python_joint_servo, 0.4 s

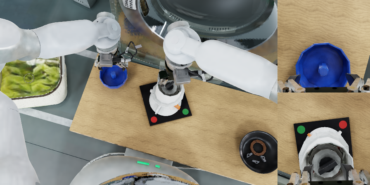R joints 33 75 -84 82 -20 42 -57, 471 4 324, 0 0 -100, -41 91 0, 49. L joints -25 -54 95 -72 20 -30 46, 516 242 209, 0 0 -100, -24 97 0, 82. Camera 105 22 1264, 31 8 -95, 26 -97 0
right.servo_j([0.584, 1.312, -1.459, 1.439, -0.349, 0.740, -1.002])
right.gripper.move(0.049)
left.servo_j([-0.439, -0.938, 1.651, -1.263, 0.347, -0.527, 0.799])
left.gripper.move(0.082)

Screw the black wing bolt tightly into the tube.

right.servo_j([0.884, 1.536, -1.927, 1.435, -1.095, 0.809, 0.085])
right.gripper.move(0.050)
left.gripper.move(0.083)
